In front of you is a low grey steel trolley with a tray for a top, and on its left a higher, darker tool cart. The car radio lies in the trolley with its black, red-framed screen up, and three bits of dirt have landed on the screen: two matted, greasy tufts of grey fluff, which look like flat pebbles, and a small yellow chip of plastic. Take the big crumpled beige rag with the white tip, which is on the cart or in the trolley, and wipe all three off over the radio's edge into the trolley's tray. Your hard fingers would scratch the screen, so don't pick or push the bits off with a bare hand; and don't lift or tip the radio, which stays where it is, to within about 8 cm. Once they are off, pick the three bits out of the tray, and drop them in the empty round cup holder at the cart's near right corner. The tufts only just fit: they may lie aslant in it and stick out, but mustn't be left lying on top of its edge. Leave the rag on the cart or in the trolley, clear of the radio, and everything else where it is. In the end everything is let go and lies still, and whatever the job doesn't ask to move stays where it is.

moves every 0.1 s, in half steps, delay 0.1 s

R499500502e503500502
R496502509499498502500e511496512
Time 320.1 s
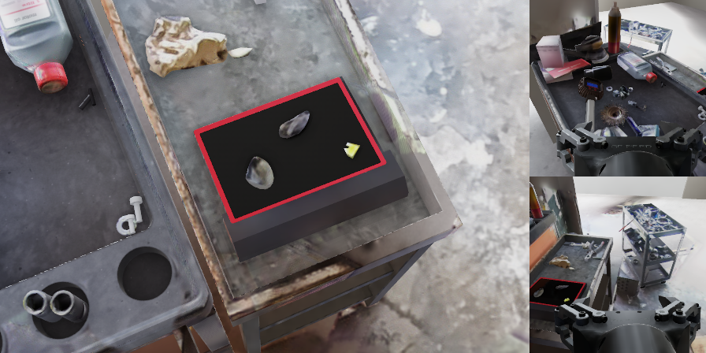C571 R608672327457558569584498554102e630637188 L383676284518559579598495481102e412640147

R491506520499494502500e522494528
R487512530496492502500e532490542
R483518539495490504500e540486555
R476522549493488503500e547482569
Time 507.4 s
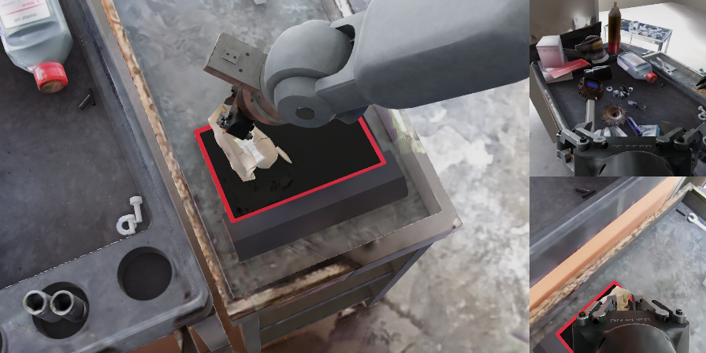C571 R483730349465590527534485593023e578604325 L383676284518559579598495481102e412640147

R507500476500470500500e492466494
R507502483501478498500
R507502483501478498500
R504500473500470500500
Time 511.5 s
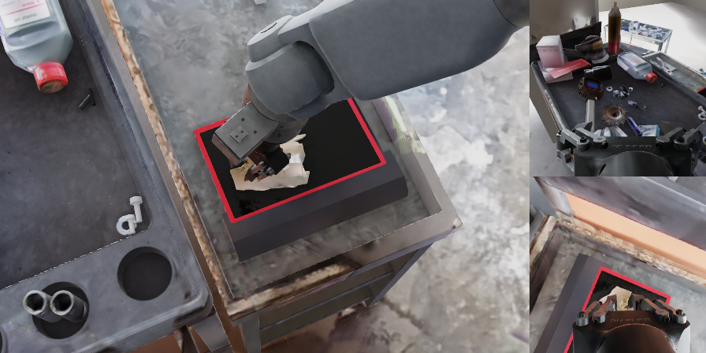C571 R488743332476597498429484568023e563601327 L383676284518559579598495481102e412640147

R492518511
R491512516e511532505
R492512519e515538506
R488512521
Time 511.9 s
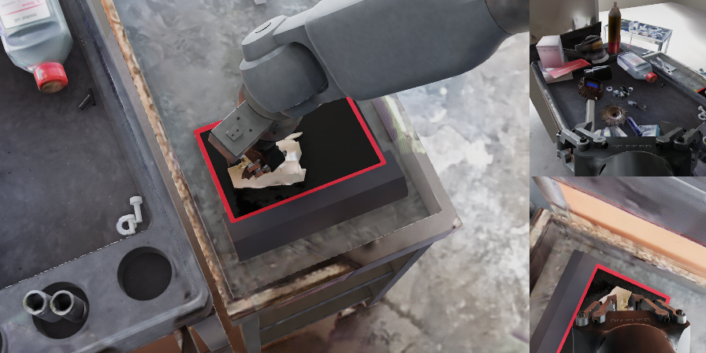C571 R487746334477597498428484568023e564607328 L383676284518559579598495481102e412640147

R488508521
R489504519
R489502519e510526502
R491502516e515530503
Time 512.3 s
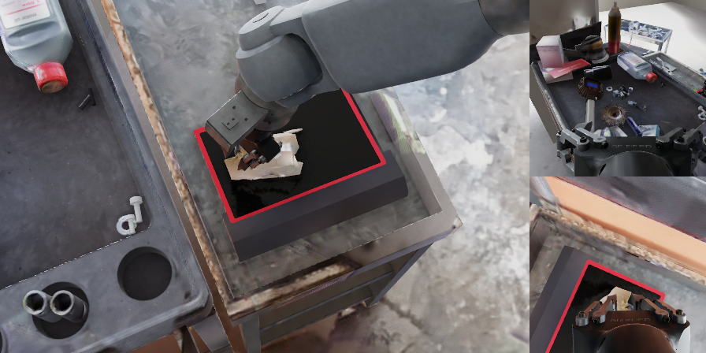C571 R485747338477597498428484568023e564611328 L383676284518559579598495481102e412640147

R490502515
R493502514
R491500513
R492500511
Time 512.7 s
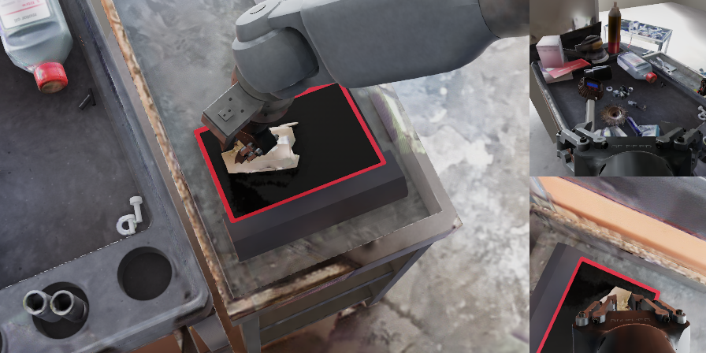C571 R484748340476597498429484568023e566614329 L383676284518559579598495481102e412640147

R492500511e507520500
R493502510e509522501
R494502505
R494500508
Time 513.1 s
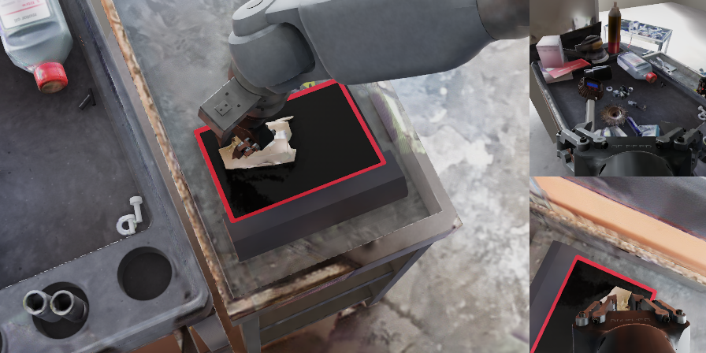C571 R483748342476597498429484568023e566616329 L383676284518559579598495481102e412640147

R495500511
R493500510
R493502510
R493502510e502514501
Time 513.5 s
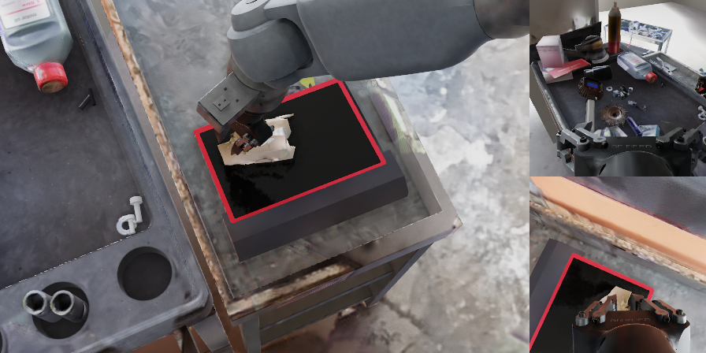C571 R483748344476597498429484568023e566617329 L383676284518559579598495481102e412640147

R493500510e503516499
R493500510
R496500509
R497500505
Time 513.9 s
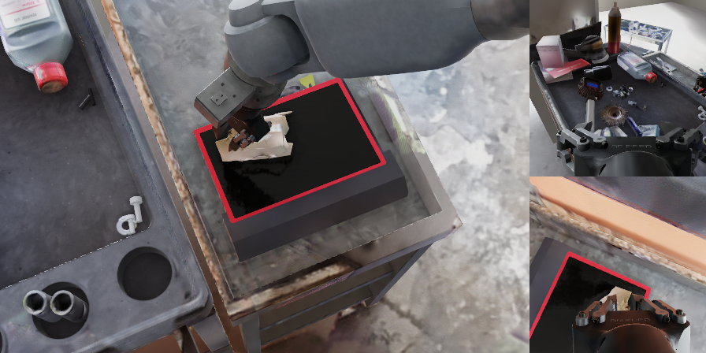C571 R482748345476597498429484568023e566619329 L383676284518559579598495481102e412640147

hold
hold
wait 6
R496502509
R491504520
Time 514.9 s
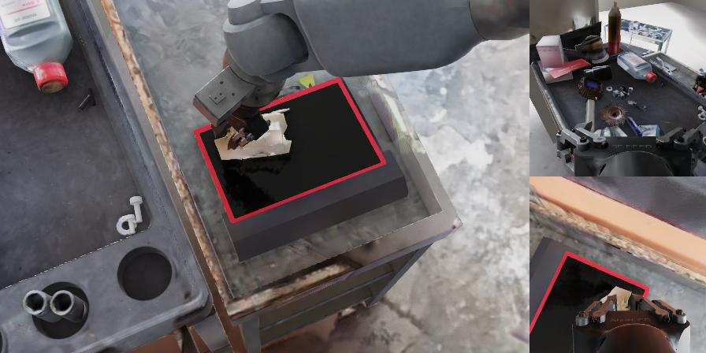C571 R482749346476597498429484568023e565619329 L383676284518559579598495481102e412640147

R488504531
R491504528
R491504528
R489506526
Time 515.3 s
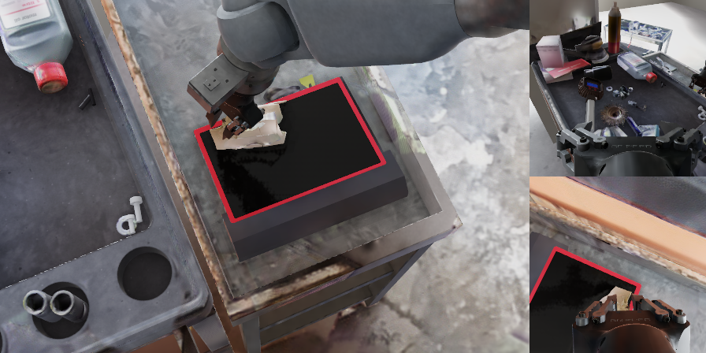C571 R479749351476597497428484568022e562621329 L383676284518559579598495481102e412640147

R487506530
R490504525
R492504526
R491504528
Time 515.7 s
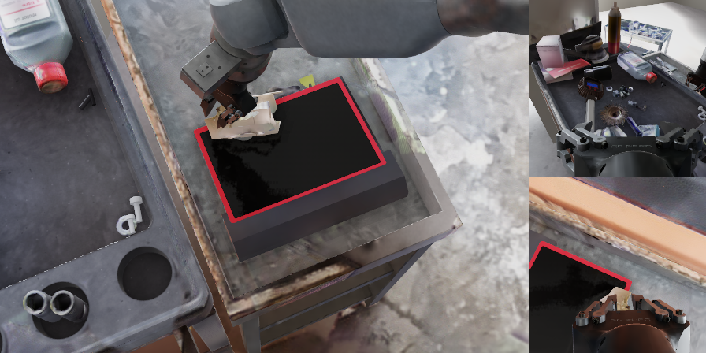C571 R477750356476597497428484568022e559623329 L383676284518559579598495481102e412640147

R488504531
R489504526
R489504526
R489504526
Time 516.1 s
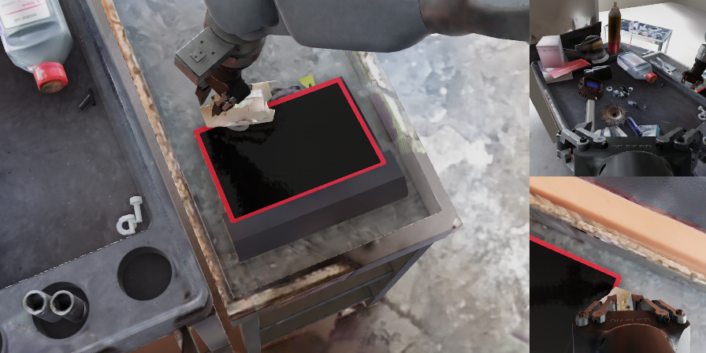C571 R475751361476597497428484568022e556626329 L383676284518559579598495481102e412640147

R488504531e487522498
R491502528e490520498
R491492520
R493480517
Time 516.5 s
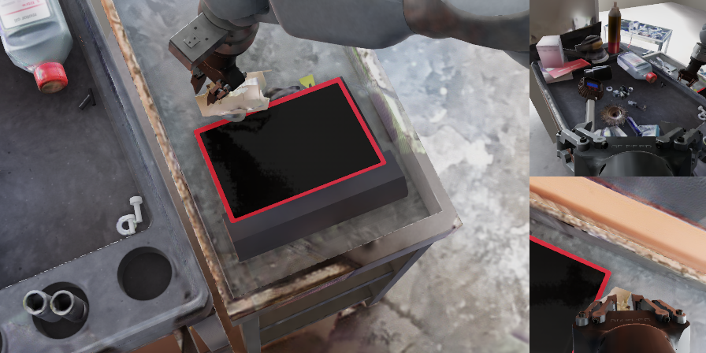C571 R473752365476597497429484568022e553628328 L383676284518559579598495481102e412640147

R493472517
R492470519
R493472517502504501500
R494474515
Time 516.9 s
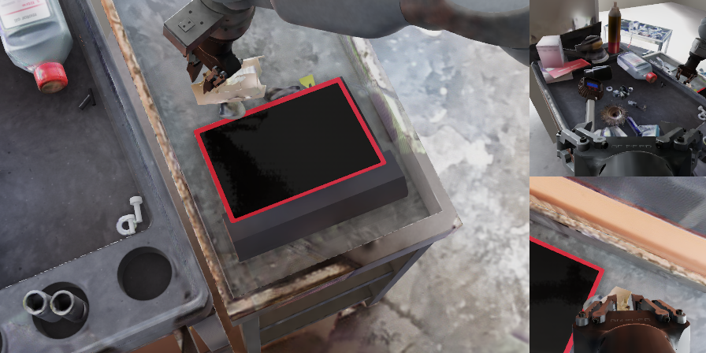C571 R472746368476597498429484569022e553627328 L383676284518559579598495481102e412640147

R495476514494516508500
R495476514490528515500
R502476518490534515500
R498478513488534514500
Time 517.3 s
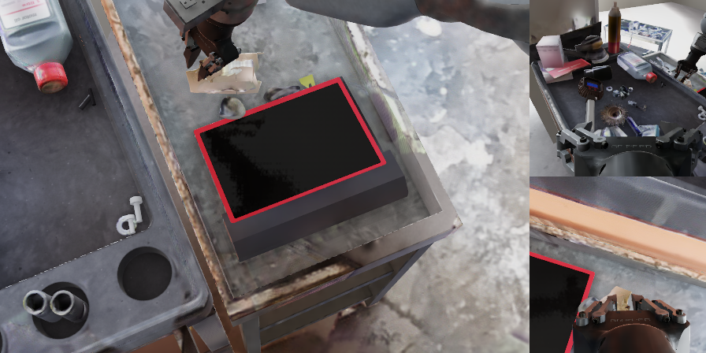C571 R471741371469595498443483580022e557626329 L383676284518559579598495481102e412640147

R496480509490530515500
R498482510490530515500
R502490504494518508500
R500496500
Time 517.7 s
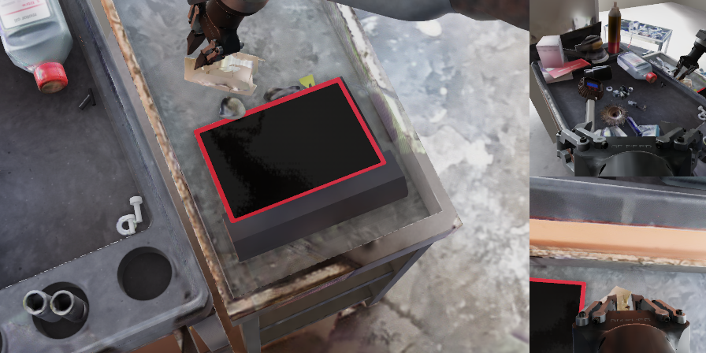C571 R471738373461592498459484590022e563627329 L383676284518559579598495481102e412640147

R498498496
hold
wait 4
R505502489502492497500
R509504477505486493500
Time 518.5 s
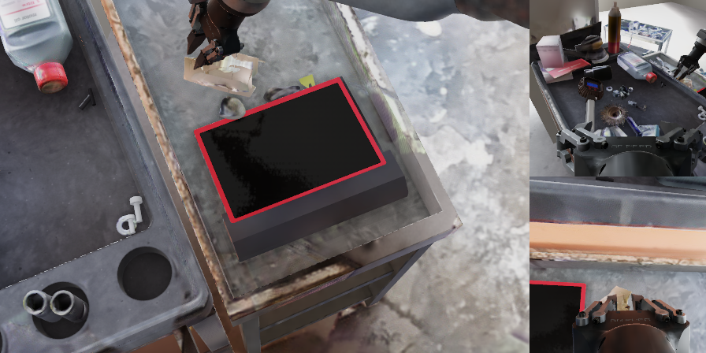C571 R471738373461592499459484590022e564627329 L383676284518559579598495481102e412640147

R512506469504482491500
R509506477502486494500
R508504479503486495500
R510506475506484492500
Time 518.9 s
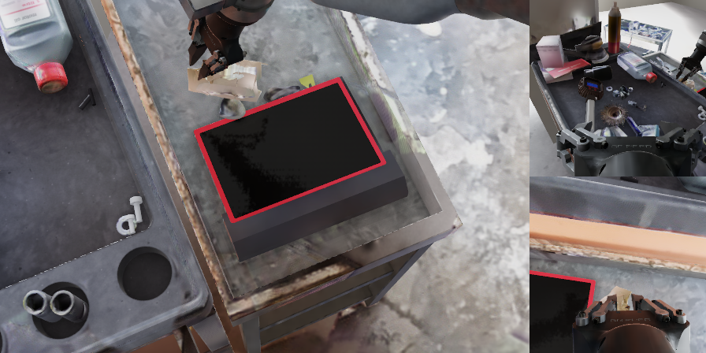C571 R472739368465594497449483584022e564624329 L383676284518559579598495481102e412640147

R512506469506482492500
R511506471506482492500
R511508471506482492500
R509508470506482492500
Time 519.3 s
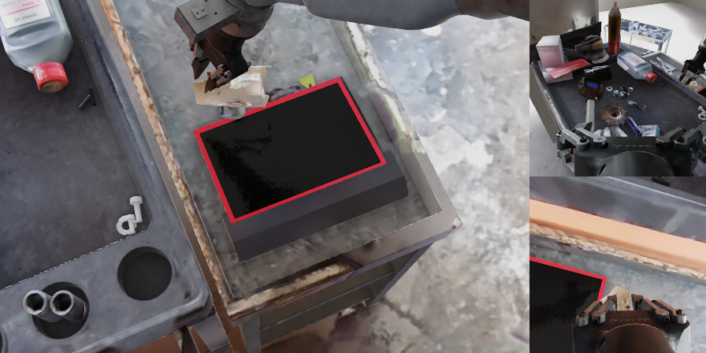C571 R474739363471596498438483577022e563621329 L383676284518559579598495481102e412640147

R510508468506482492500
R509508472506484492500
R510514475503488495500
R509518477502494497500
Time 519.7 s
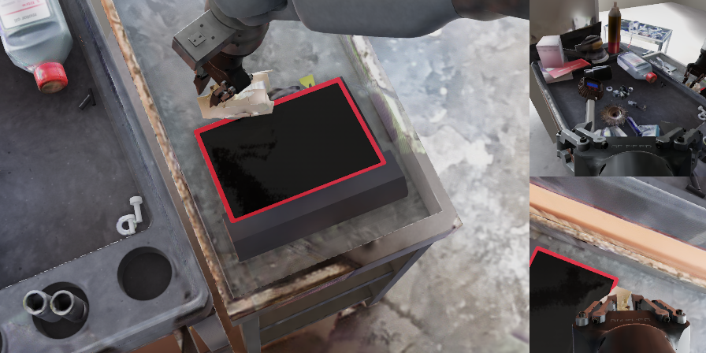C571 R476741358475597498430483570022e562619329 L383676284518559579598495481102e412640147

R513522478499496497500
R512520479
R510524485
R507530490
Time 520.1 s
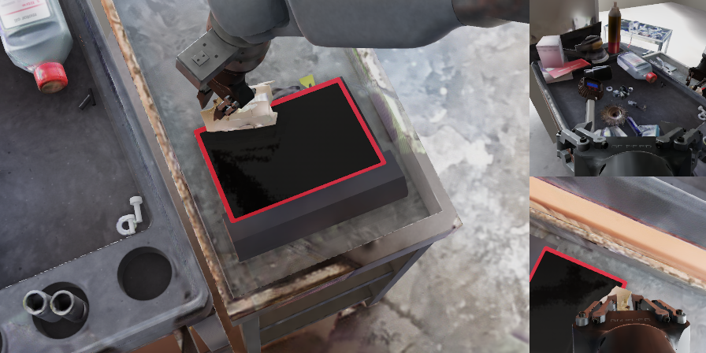C571 R477744354476597498429484568022e562620329 L383676284518559579598495481102e412640147

R507534490
R506522495
R502516508
R495516521
